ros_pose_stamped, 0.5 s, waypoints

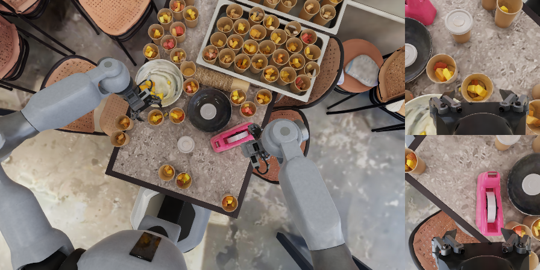R 498 -245 200, -1 1 -100, 75 66 0, 88. L 484 178 103, -21 -27 -94, -80 59 0, 89. Camera 424 -63 1053, 5 1 -100, 31 -95 0
right_pose: {position: {x: 0.4985, y: -0.2449, z: 0.2003}, orientation: {x: -0.413, y: -0.911, z: -0.001, w: 0.005}}
right_gripper: {position: 0.0883}
left_pose: {position: {x: 0.4842, y: 0.1783, z: 0.1030}, orientation: {x: 0.444, y: -0.879, z: 0.077, w: 0.156}}
left_gripper: {position: 0.0895}

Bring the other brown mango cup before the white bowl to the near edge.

right_pose: {position: {x: 0.4985, y: -0.2448, z: 0.2002}, orientation: {x: -0.413, y: -0.911, z: -0.002, w: 0.005}}
right_gripper: {position: 0.0898}
left_pose: {position: {x: 0.4772, y: 0.1707, z: 0.0761}, orientation: {x: 0.442, y: -0.880, z: 0.076, w: 0.156}}
